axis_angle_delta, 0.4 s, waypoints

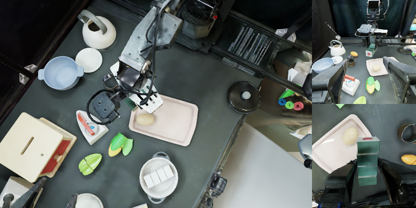R 16 -99 142, 3 7 -100, 94 -34 0, 35. L 37 178 260, 10 -99 -2, -99 -10 1, 68. Camera -101 10 698, 11 -20 -97, -87 -49 0

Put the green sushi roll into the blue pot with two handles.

right position: 16.1 2.3 0.3; rotation: -0.45 0.23 -0.86 5.1; gripper: 2.7
left position: 0.0 0.0 0.0
